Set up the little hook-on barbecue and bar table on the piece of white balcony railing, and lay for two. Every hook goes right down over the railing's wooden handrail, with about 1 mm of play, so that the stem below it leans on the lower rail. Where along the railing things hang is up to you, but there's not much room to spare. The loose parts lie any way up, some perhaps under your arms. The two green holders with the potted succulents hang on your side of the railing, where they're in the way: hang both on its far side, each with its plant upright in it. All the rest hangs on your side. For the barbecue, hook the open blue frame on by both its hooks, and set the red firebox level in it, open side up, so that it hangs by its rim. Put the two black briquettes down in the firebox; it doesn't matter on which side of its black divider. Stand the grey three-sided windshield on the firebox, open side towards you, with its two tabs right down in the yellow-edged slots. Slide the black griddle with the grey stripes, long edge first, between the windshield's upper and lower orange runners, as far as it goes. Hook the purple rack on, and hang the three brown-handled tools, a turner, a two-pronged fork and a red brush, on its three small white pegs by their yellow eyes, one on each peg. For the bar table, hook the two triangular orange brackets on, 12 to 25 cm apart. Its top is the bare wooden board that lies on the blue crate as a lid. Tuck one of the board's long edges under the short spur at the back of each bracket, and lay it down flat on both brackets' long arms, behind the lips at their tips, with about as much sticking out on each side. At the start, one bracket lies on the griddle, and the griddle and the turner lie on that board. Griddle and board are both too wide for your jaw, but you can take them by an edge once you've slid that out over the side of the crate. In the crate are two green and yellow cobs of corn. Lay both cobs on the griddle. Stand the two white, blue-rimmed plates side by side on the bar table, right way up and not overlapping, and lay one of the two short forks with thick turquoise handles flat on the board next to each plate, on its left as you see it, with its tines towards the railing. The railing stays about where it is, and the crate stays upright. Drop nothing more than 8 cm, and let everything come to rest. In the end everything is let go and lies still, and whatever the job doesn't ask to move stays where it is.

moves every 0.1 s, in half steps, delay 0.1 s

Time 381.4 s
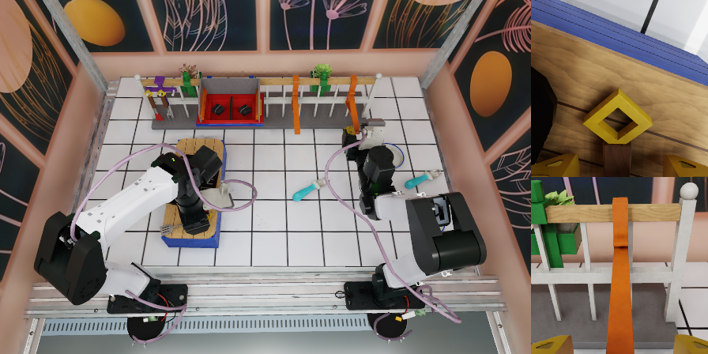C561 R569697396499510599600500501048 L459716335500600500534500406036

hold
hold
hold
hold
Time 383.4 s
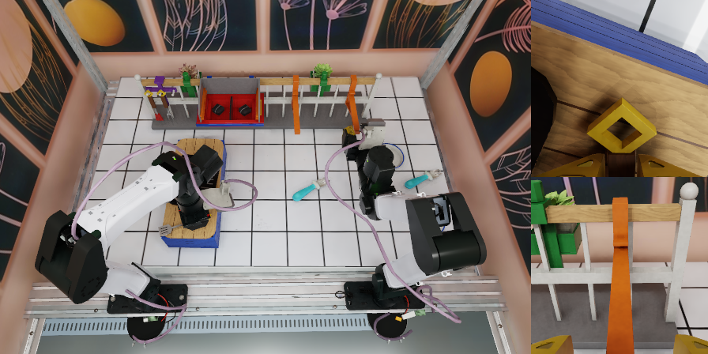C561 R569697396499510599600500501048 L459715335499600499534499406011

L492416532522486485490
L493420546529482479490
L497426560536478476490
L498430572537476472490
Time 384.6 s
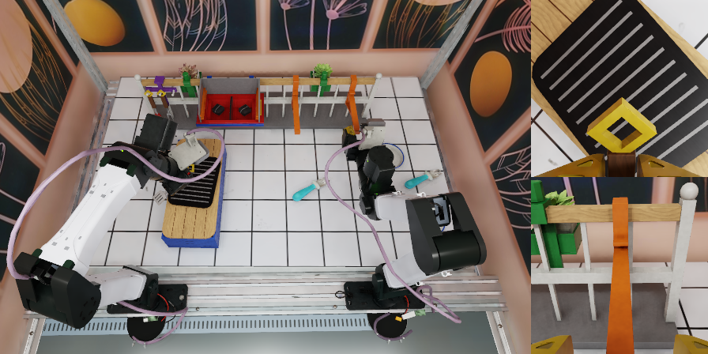C561 R569697396499510599600500501048 L451695358516591539566520427011

L491434584547474466490
L492424587550474466490
L493414589555474466490
L492406591557474465490
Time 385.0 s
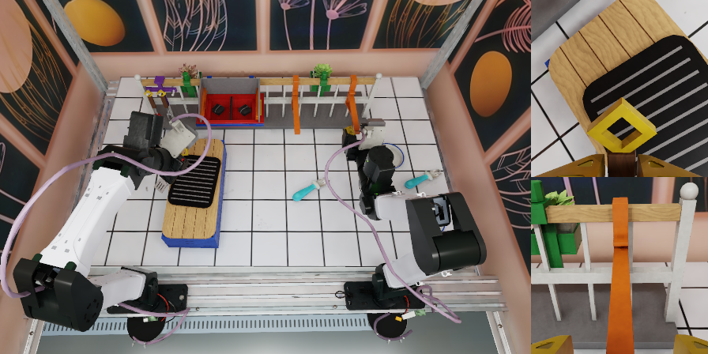C561 R569697396499510599600500501048 L447691369518581557579522443011

L489404592559474466490
L484406593558474468490
L481406594560474469490
L478408597559472470490
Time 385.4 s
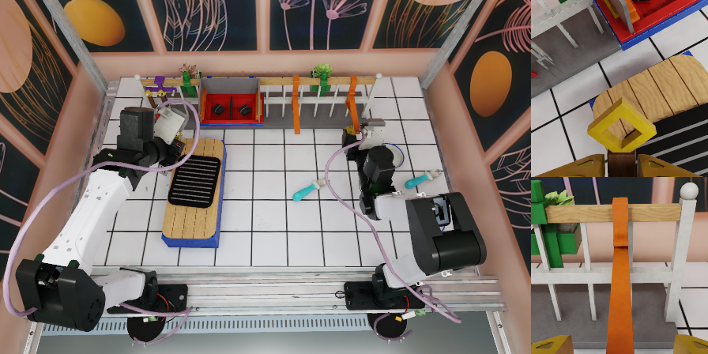C561 R569697396499510599600500501048 L444686378517569570588521458011

L474412599558472472490
L472410599558472472490
L467408596560472473490
L468402589563472472490
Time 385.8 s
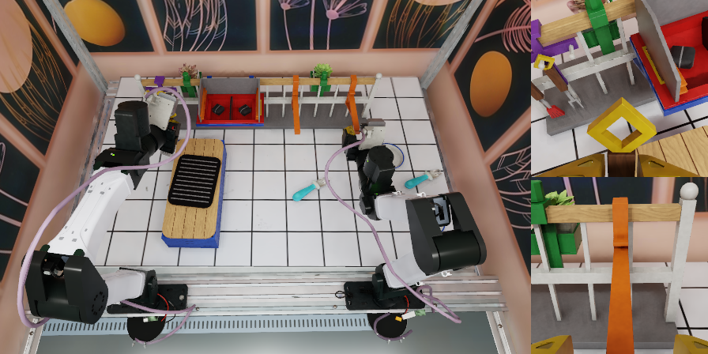C561 R569697396499510599600500501048 L441680389514553584595517473011

L467396587567474472490
L470402581566476474490
L470408577565478476490
L474434565561482478490
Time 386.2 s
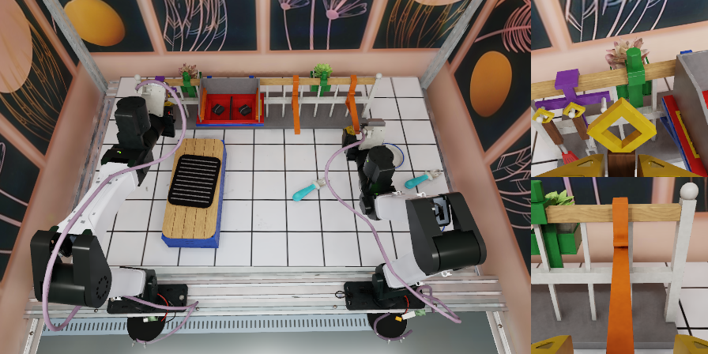C561 R569697396499510599600500501048 L437675401508532594599510489011

L476454557561484480490
L479484543554488484490
L483498536550490486490
L485484524545492488490
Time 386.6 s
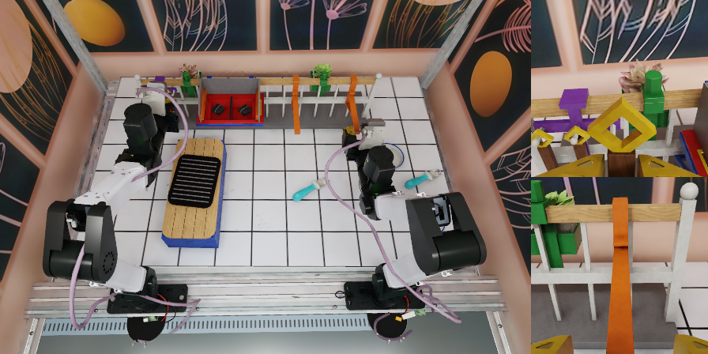C561 R569697396499510599600500501048 L435681409503519598600504496011

L487482520544492490490
L488484518541492490490
L488494518539494491490
L490512519532494492490
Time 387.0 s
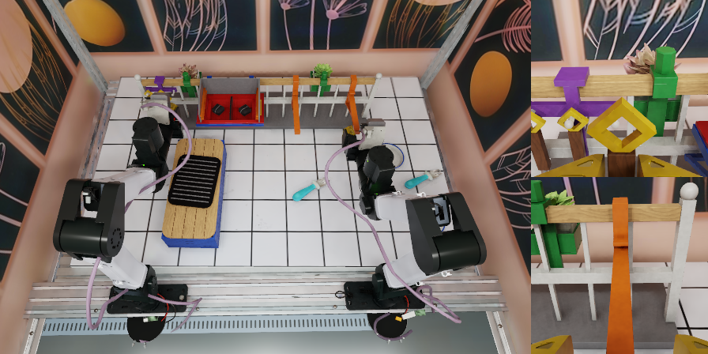C561 R569697396499510599600500501048 L434691411501512599600501499011

L490510522529496493490
L490502522529496493490
L493484530528496495490
L495468536530496495490
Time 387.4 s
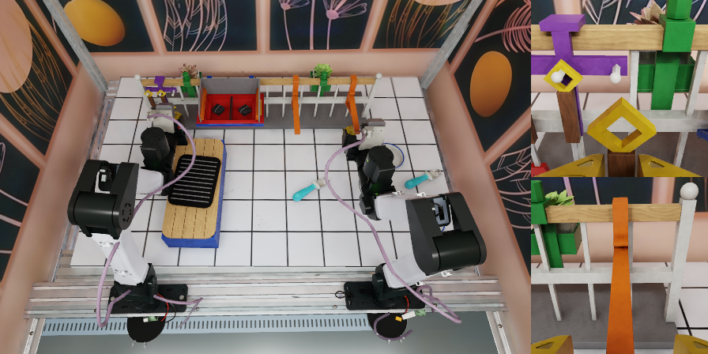C561 R569697396499510599600500501048 L434703414500511599600500500011

L494456540530496495490
L495442543532498495490
L496438537530498495490
L497444530525498495490
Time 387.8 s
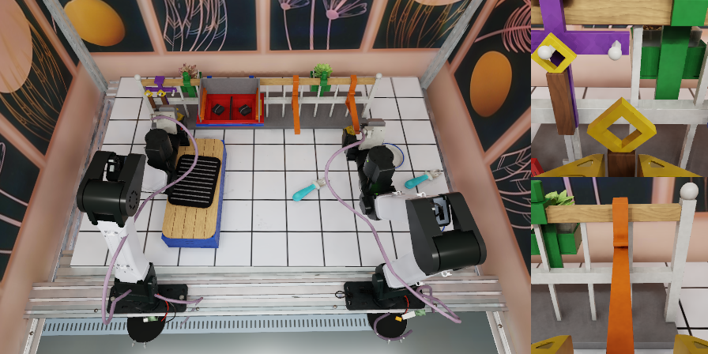C561 R569697396499510599600500501048 L434707417500510599600500500011

L497452526520498497490
L497460526518500496490
L497466526517500498490
L498470524515500497490
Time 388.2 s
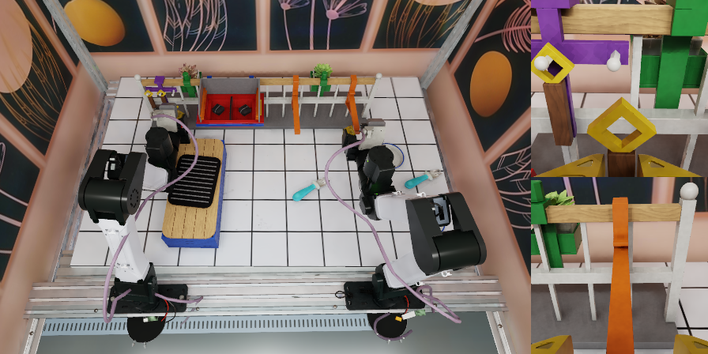C561 R569697396499510599600500501048 L434706419500509600600499500011

L498466521515500497490
L499460520517500498490
L499456520517500498490
L499456520517500498490
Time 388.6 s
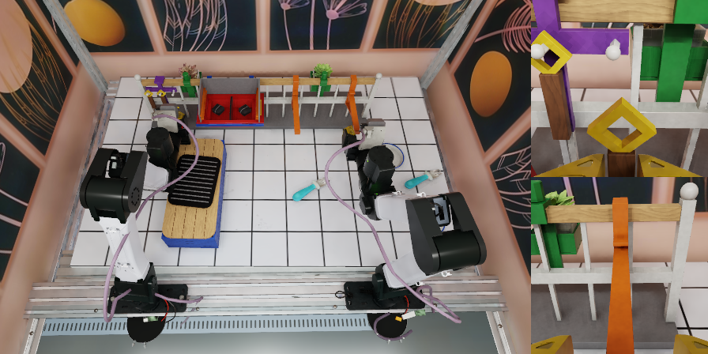C561 R569697396499510599600500501048 L435708419500510599600499500011

L499456520517500498490
L498456521517500498490
L498462517515500497490
L495476509513500498490
L496486503508500498490
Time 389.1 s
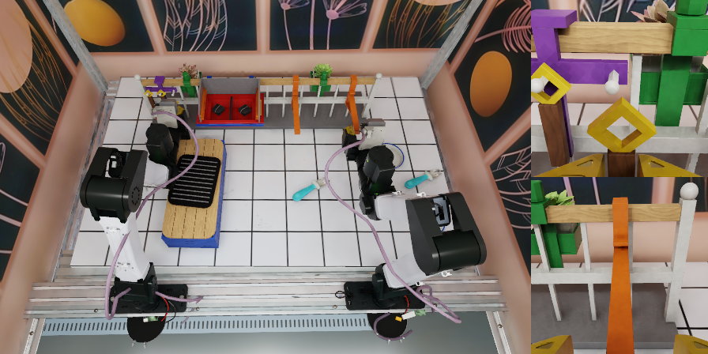C561 R569697396499510599600500501048 L435704421500505600600499500011

L497490501
L502490501
L502492501
L502492501
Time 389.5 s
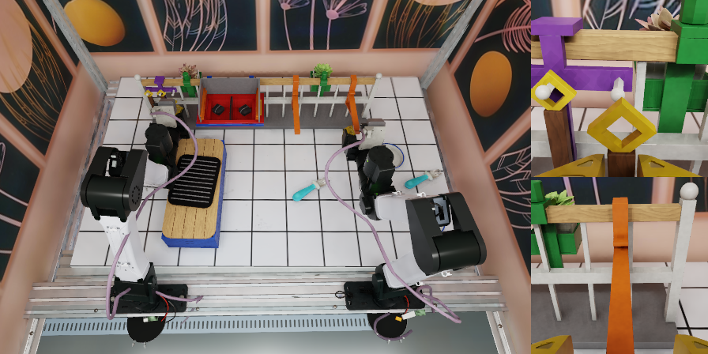C561 R569697396499510599600500501048 L434703421499504600600498501011

L502494501
hold
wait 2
L499500506
L499500511
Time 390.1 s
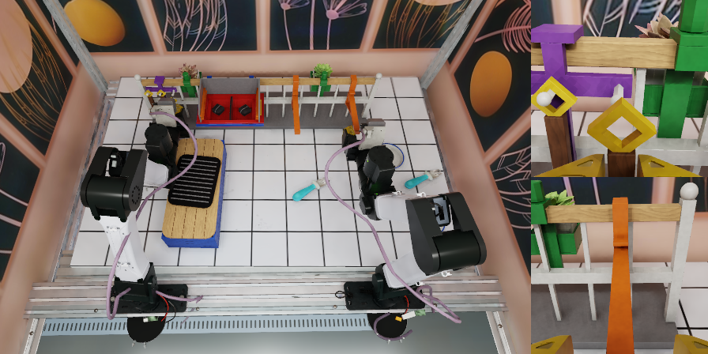C561 R569697396499510599600500501048 L434702422499502600600498501011

L498502512
L496508512496502500490
L497514514493502501490
L498514512493504501490
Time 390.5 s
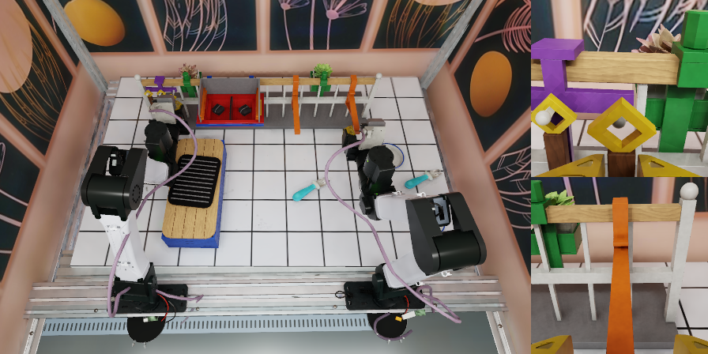C561 R569697396499510599600500501048 L434700424499500600600497501011

L500522509490504502490
L503528504488504501490
L504530502488502501490
L504530500488502501490
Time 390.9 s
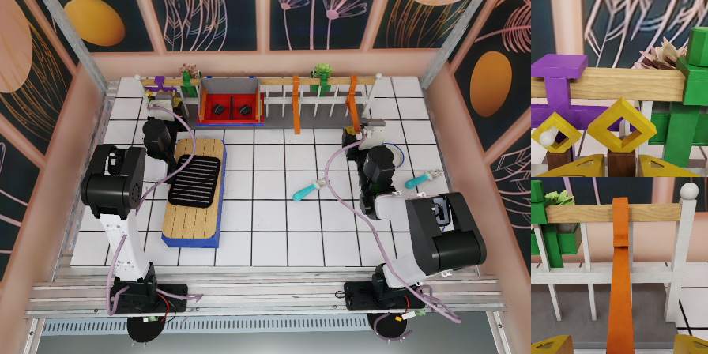C561 R569697396499510599600500501048 L433699425500499600600497500011

L503528499488502501490
L503528499488502501490
L503524499490502502490
L503518499493502501490
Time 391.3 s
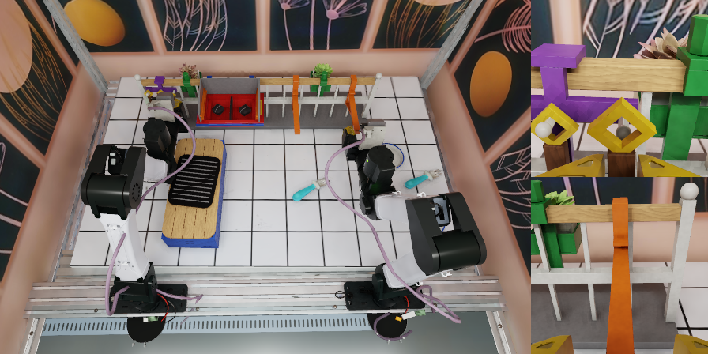C561 R569697396499510599600500501048 L433701425500501600600497500011

L500512500
L500506500
hold
hold
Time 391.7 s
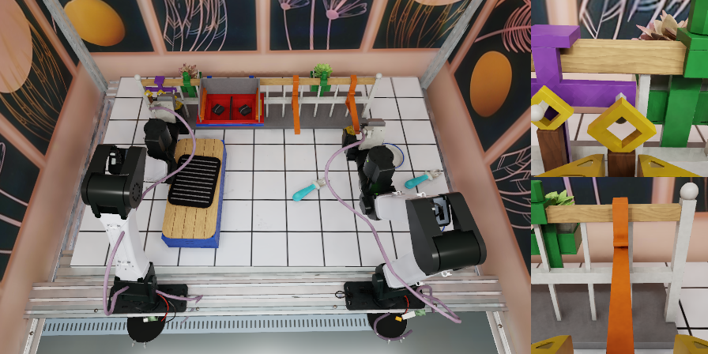C561 R569697396499510599600500501048 L434703425501504600600497499011

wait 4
L501498503
L501498507
L501498512
L500498513
L500496513
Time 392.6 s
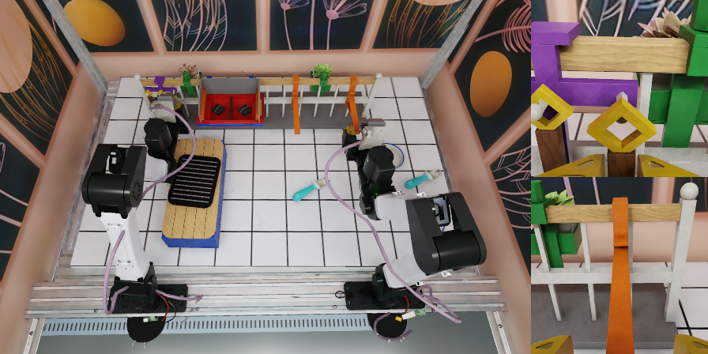C561 R569697396499510599600500501048 L433703426501504600600497499011

L500498513
L502498510
L502500505
hold
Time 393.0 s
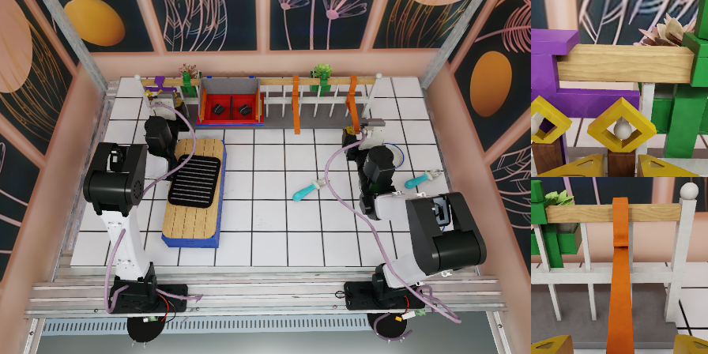C561 R569697396499510599600500501048 L433703428501503600600497499011

hold
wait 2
L502502505
L501502507
L502504510
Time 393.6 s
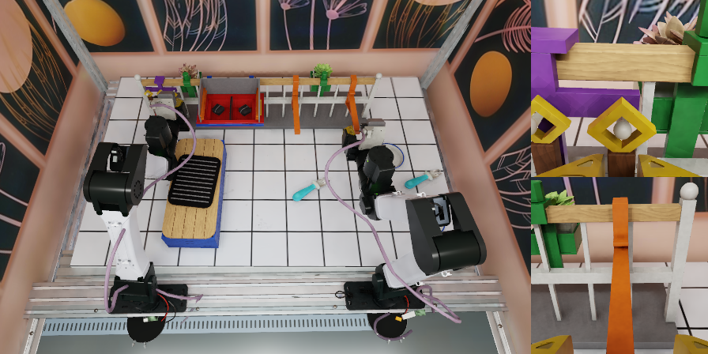C561 R569697396499510599600500501048 L433703428501503600600497499011

L501504512
L501504512
L501504512
L501502507
